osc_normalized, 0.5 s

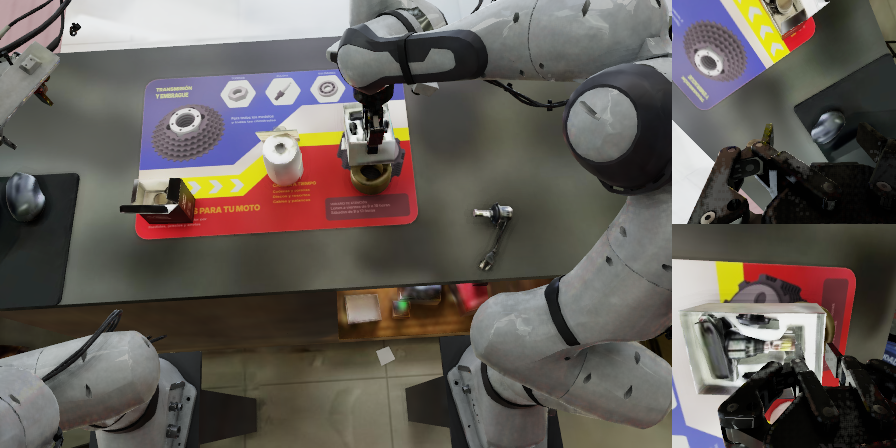R 455 -122 102, -37 0 -93, -93 -4 37, 30. L 427 455 283, 1 0 -100, -84 54 -1, 88. Camera -49 -32 1054, 33 -1 -94, -6 -100 -1

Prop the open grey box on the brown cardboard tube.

[0.050, -0.013, 0.161, 0.000, 0.000, 0.000, 0.30, 0.000, 0.000, 0.000, 0.000, 0.000, 0.000, -1.00]
